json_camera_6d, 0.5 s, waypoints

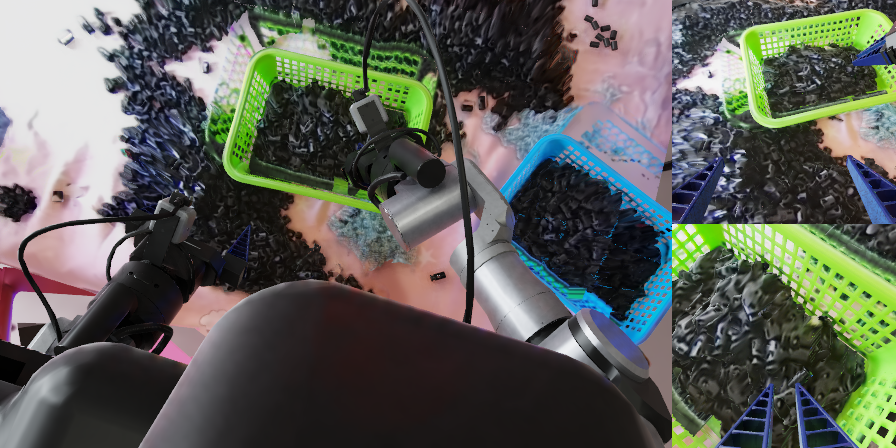R 50 -128 1008, -29 -41 86, 88 -46 8, 20. L -172 -14 891, 35 -62 70, 90 43 -7, 103. Camera 1035, 0 -16 -99
{"right": {"position": [0.050, -0.128, 1.008], "rotation": [-0.368, -0.787, -0.496, 0.884, -0.461, 0.076], "gripper": 0.020}, "left": {"position": [-0.172, -0.014, 0.891], "rotation": [0.259, -0.656, -0.709, 0.900, 0.431, -0.070], "gripper": 0.103}}

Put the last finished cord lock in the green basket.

{"right": {"position": [0.052, -0.125, 0.993], "rotation": [-0.432, -0.763, -0.480, 0.850, -0.522, 0.065], "gripper": 0.020}, "left": {"position": [-0.172, -0.014, 0.891], "rotation": [0.259, -0.656, -0.709, 0.900, 0.431, -0.070], "gripper": 0.103}}
